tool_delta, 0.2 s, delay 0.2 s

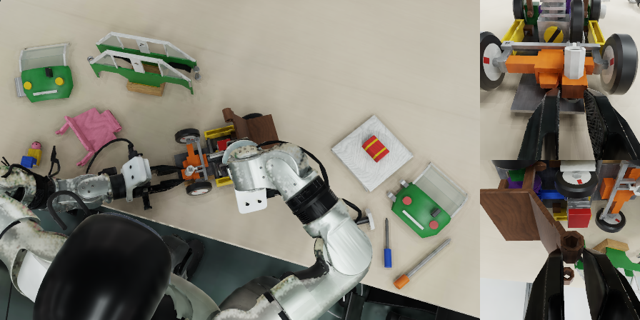R -6 781 267, -12 88 47, -97 0 -24, 16. L -124 897 251, 93 25 26, 27 0 -96, 19. Camera 928, 0 95 30, 100 0 0

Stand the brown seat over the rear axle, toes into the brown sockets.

R502500506500499500484 L500500500500500500481
